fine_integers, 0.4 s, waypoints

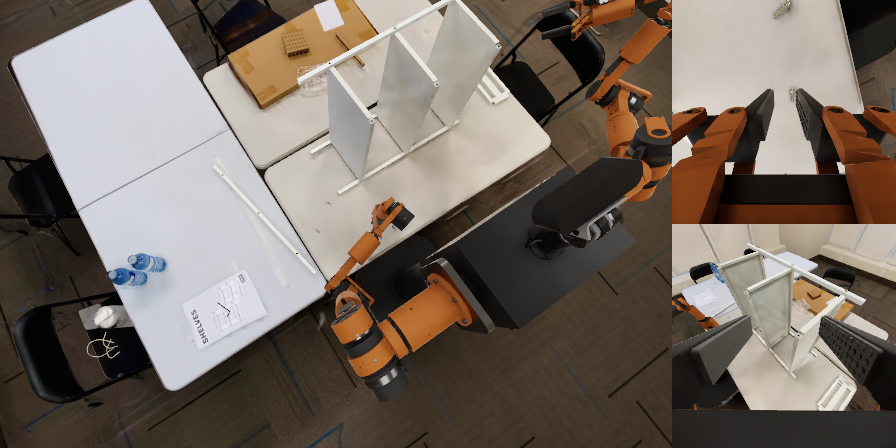R 442 -529 632, 56 60 -57, 73 -68 0, 70. L 300 69 61, 3 1 -100, -87 50 -2, 25. Camera 106 378 1400, 21 -13 -97, -54 -84 0
44193,-52869,63209,-22875,-9979,-11915,6975,30026,6937,6070,-15541,26885,-63,2545

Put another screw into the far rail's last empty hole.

44194,-52873,63211,-22875,-9979,-11917,7172,28621,7157,4789,-15530,26956,192,2650
